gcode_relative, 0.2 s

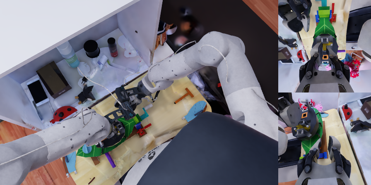R 377 -19 140, 3 89 -45, 97 -14 -21, 22. L 307 39 187, -1 -26 -96, -100 5 0, 10. Camera 131 39 1150, 25 -17 -95, -57 -82 0

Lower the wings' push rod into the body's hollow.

T1 G91 G1 X0.0 Y0.0 Z0.0 A0.0 B0.0 C0.0 S21.9
T2 G91 G1 X-0.1 Y0.0 Z-2.7 A0.0 B0.0 C0.0 S0.0
